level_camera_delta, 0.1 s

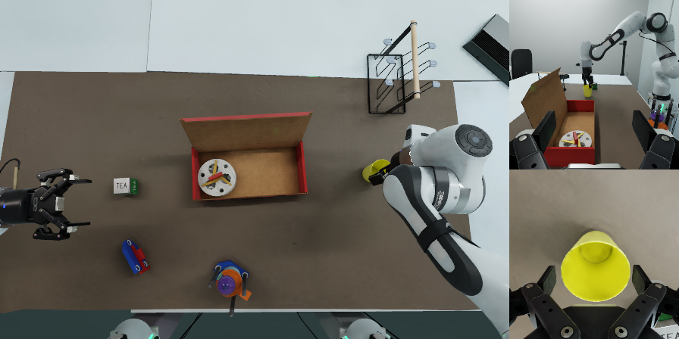R 427 800 114, 0 100 -3, 83 1 55, 88. L -344 569 11, 100 0 7, 7 0 -100, 88. Camera 882, 2 99 15, 100 -2 0

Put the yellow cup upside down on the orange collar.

R500510500502500500501 L500500500500500500499
